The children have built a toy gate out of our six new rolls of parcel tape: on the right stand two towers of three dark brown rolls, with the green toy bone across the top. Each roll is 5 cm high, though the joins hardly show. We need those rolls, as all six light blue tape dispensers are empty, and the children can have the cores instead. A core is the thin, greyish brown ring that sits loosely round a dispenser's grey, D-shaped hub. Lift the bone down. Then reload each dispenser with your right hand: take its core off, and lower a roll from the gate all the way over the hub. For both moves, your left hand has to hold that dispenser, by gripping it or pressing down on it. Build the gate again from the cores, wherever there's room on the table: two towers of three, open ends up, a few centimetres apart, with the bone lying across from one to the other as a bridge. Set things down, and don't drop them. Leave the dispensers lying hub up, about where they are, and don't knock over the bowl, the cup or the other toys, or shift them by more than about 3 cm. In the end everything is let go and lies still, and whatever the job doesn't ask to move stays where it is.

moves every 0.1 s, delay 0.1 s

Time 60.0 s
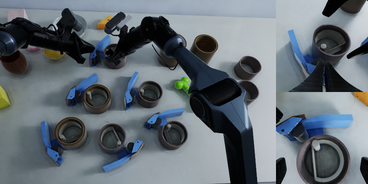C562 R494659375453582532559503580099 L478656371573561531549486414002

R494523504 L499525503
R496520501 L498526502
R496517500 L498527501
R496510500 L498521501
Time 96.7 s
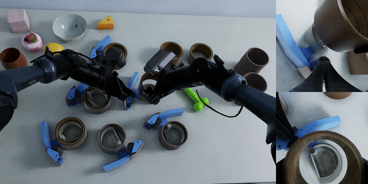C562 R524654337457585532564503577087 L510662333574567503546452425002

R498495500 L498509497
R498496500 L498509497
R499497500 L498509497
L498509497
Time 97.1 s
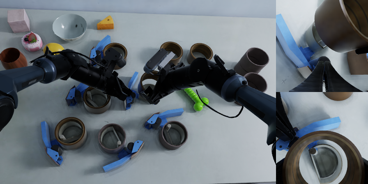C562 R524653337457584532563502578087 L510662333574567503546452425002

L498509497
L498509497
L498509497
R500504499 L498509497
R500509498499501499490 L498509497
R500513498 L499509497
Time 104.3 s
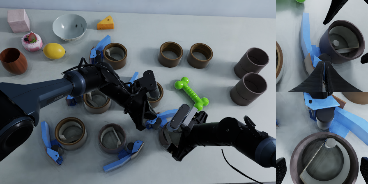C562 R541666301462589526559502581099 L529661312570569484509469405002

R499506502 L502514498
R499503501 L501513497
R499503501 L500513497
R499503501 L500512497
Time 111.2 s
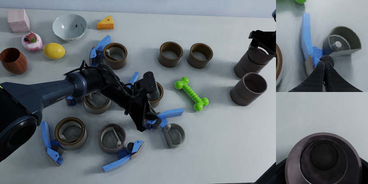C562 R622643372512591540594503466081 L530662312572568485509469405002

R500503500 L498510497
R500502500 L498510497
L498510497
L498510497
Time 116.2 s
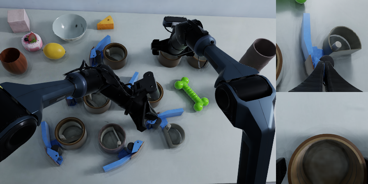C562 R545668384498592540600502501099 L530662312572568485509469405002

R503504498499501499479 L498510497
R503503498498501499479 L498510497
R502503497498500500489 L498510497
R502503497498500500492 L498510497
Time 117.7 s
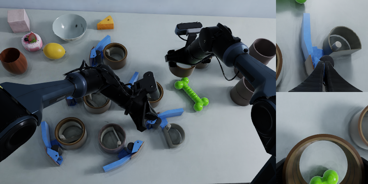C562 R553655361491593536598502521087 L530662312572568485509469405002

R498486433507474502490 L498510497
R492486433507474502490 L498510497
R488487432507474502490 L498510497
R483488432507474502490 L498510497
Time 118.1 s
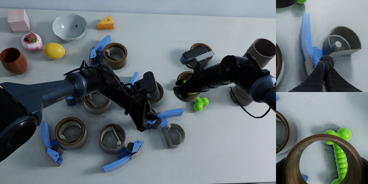C562 R553652336478591534587503549087 L530662312572568485509469405002

R480490432507475502490 L498510497
R475494434505476502490 L498510497
R471498434504476502490 L498510497
R475505451503482502490 L498510497
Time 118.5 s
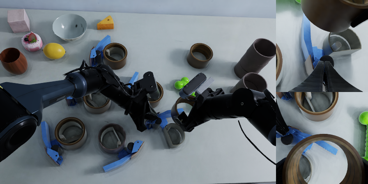C562 R547650313467589531571501571087 L530662312572568485509469405002

R482511467502487502490 L498510497
R489508485502494502490 L498510497
R493501497503497502490 L498510497
R496496503503499502490 L498510497
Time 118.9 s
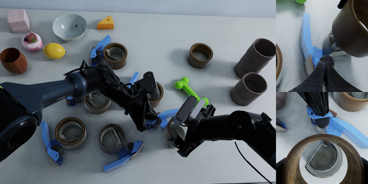C562 R543654301462589526560503580087 L530662312572568485509469405002

R497495503503500501490 L498510497
R497495503503500501490 L498510497
R497495503 L498510497
R498496503 L498510497
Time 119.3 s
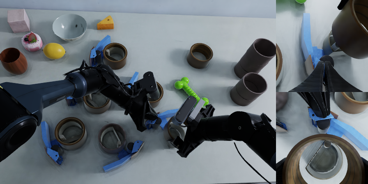C562 R542654301461588527559502580087 L530662312572568485509469405002

R498497502 L498510497
R499498501 L498510497
L498510497
L498510497
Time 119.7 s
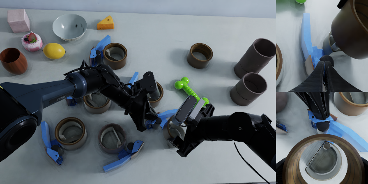C562 R542653301461588528559501581087 L530662312572568485509469405002

L498510497
L498510497
R498503501 L498510497
R496507501500500501490 L498510497
R497511500 L498510497
R499516498 L498510497
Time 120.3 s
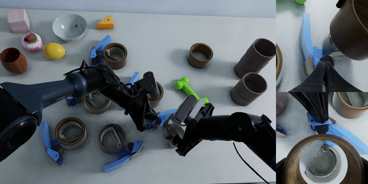C562 R541653302460587530560501580087 L530662312572568485509469405002

R502515495 L498510497
R503513493 L498510497
R504511492 L498510497
R505510492 L498510497
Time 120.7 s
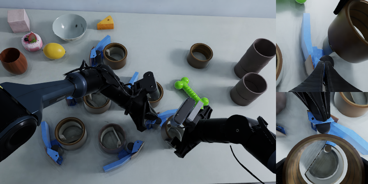C562 R541656302459586529560501580087 L530662312572568485509469405002

R504512494 L498510497
R503514497 L498510497
R502520499 L498510497
R501525500497500498490 L498510497
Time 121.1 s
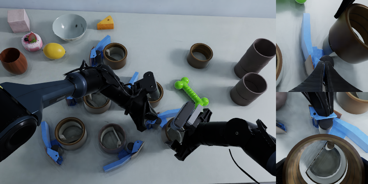C562 R541658301459586529559501580087 L530662312572568485509469405002

R500525501497500497490 L498510497
R499525499496500496490 L498510497
R498520500497499497490 L498509497
R498517500497499497490 L498509497
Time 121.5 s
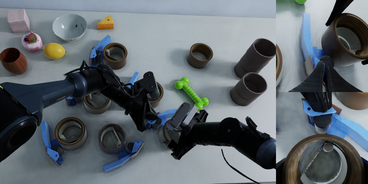C562 R541665302461587529560501580087 L530662312572568485509469405002

R499512499497499498490 L498509497
R500508499 L498509497
R501505499 L498509497
R500504498 L498509497
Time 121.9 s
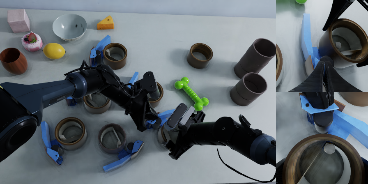C562 R540667302462589527561501579087 L530662312572568485509469405002

R500504498 L498509497
R500504498 L498509497
R500503498 L498509497
R500502499 L498509497
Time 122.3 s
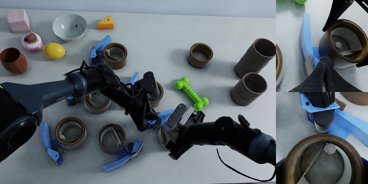C562 R540668302463589527560502580087 L530662312572568485509469405002

L498509497
L498509497
R500500499500500500514 L498509497
R500500499500500500514 L498509497
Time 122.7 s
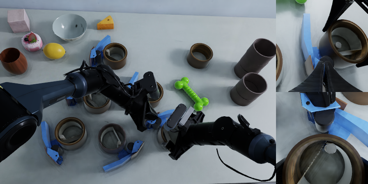C562 R540668302463589526560502580088 L530662312572568485509469405002

R500500499500500500510 L498509497
L498509497
L498509497
L498509497
L498496497
L498483496
L495476494505503505500
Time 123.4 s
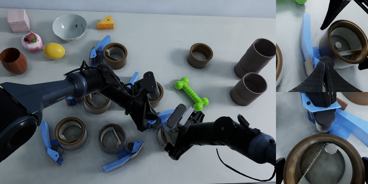C562 R540668302463589526560502580099 L530662312572568485510469406002

L491469492512507506500
L489468490520511507500
L488470491524513507500
L488475492526514507500
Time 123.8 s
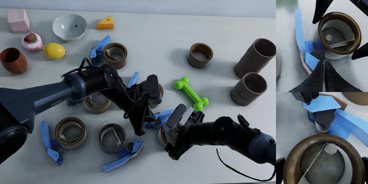C562 R540668302463589526560502580099 L527659308563576487503481402002

L487479494527514507500
L487480494527514506500
L487480494527515506500
L487480494527516505500
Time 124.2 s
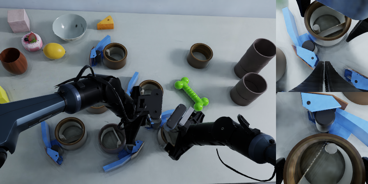C562 R540668302463589526560502580099 L522657304553585498485506401002

L488481494527517505500
L488481494527517504500
L488481494527518504500
L488482494526519504500
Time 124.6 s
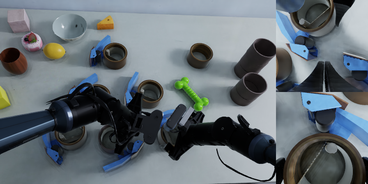C562 R540668302463589526560502580099 L518656300546588510464529411002

L489482495526519503500
R501486500 L489483495525520502500
R501473500 L490483494525521502500
R500457500 L490483493524521501500
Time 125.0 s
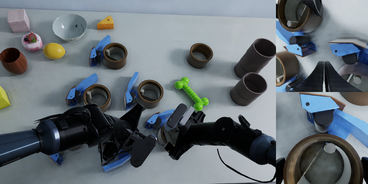C562 R540666302463589527561501579099 L513655296543588521442545432002

R498448499499498499500 L490483492524522501500
R480460496499488499500 L483485486521520495500
R463475494500479499500 L477488478519519489500
R449489493501472499500 L469495468513515482500
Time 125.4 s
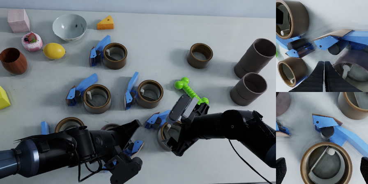C562 R537653301461589525555501583099 L507655291547583529427556460002

R444496493500469499500 L465499460507512476500
R441500493500468500500 L471501466503509479500
R440500493500468501500 L480500475502506483500
R441500493500468501500 L493494490502503488500
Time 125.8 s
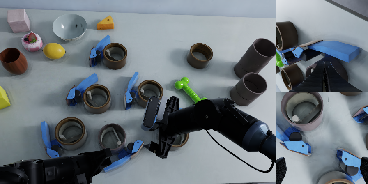C562 R519651298455589511524500597099 L495660277565572525432569475002

R442500493500469501500 L501489499502500492500
R453500493499474500500 L504486505502498493500
R463501494499479500500 L504486507502498495500
R479500496499488500500 L504487507501498495500
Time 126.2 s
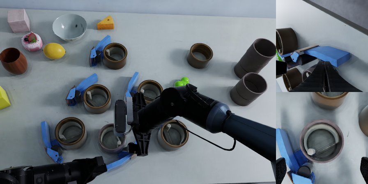C562 R502651296453588498493499600099 L493661274569569523435572478002

R490500498499494500500 L504487506501498495500
R496500498499497500500 L504489505501498496500
R498500499 L504492504501499497500
R498500499 L503495503
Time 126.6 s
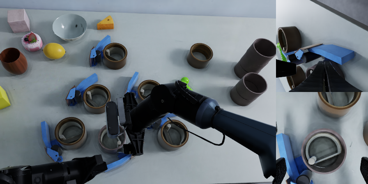C562 R498652295453588494486499599099 L493659275570567525437575477002

R498500499 L502497502
hold
hold
hold
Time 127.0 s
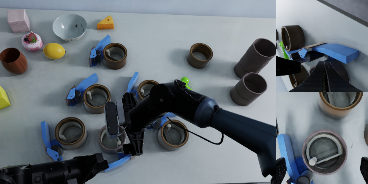C562 R498652295453588493485500599099 L494658276571566525439576477002

hold
hold
R493509501 L502509499
R487518501 L504518499
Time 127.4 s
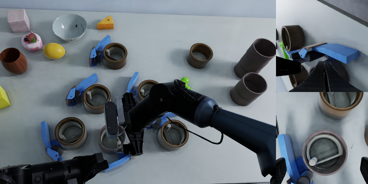C562 R498652295454588493484500599099 L494658276571565525439576477002

R485526501 L504523499
R486529503 L501526498
R492529504 L499524497
R497530502 L498522497
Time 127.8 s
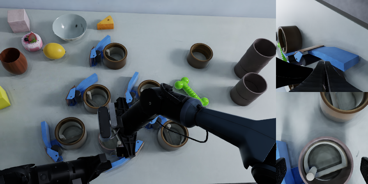C562 R493660295454588491483501599099 L496663276572564526440577477002

R501526501 L497522497
R501521501 L497523497
R502513501 L496518497
R502507500 L493517496499500505500
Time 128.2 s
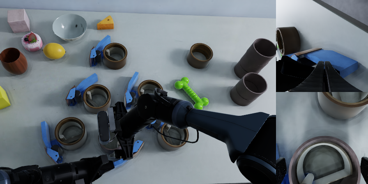C562 R493667295453588491483501599099 L498666277575561527443579478002

R502504500 L489518494498500507500
R503503500 L488518494498500508500
R503503500 L488518494497500508500
R503503500 L488518494497500508500
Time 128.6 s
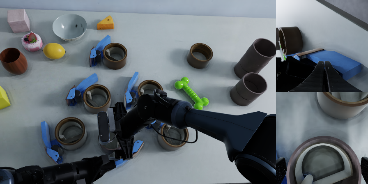C562 R493668295453588492483501599099 L499666277576560527444580479002

R502503500 L488518494497500508500
R501502500 L489516494497500507500
L489516494497501507500
L489516494498501507500
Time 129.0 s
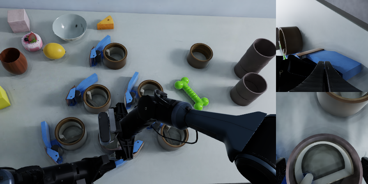C562 R493668295453588492484500599099 L499666277575560527444580479002

L489517494497500507500
R500500499500500500474 L488517494497500507500
R500500500500500500474 L489517494497501507500
R500500500500500500486 L489517494497500508500
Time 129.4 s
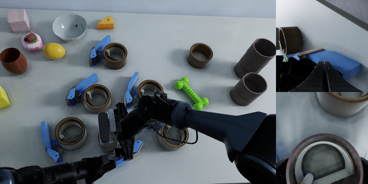C562 R493668295454588492484500599084 L499666277576559527445580479002

R500499500500500500492 L488517494497500508500
R500500500500500500492 L489516494497501508500
R500500500500500500492 L489516494498501507500
R500488500 L489516494497501507500
